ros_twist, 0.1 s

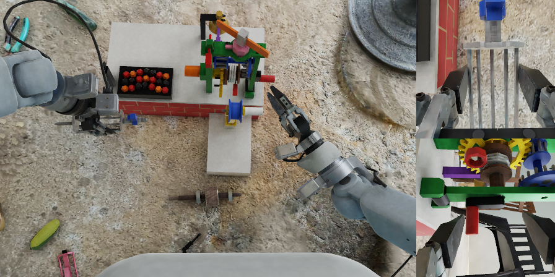R 479 -135 201, 80 59 10, -13 1 99, 63. L 430 234 137, 0 -33 -95, -100 -4 1, 48. Camera 104 12 1201, 26 0 -97, -1 -100 0

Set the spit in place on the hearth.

right_twist: {linear: {x: 0.000, y: 0.000, z: 0.000}, angular: {x: 0.00, y: 0.00, z: 0.00}}
right_gripper: {position: 0.064}
left_twist: {linear: {x: 0.019, y: -0.081, z: 0.036}, angular: {x: -0.01, y: 0.04, z: -0.19}}
left_gripper: {position: 0.005}
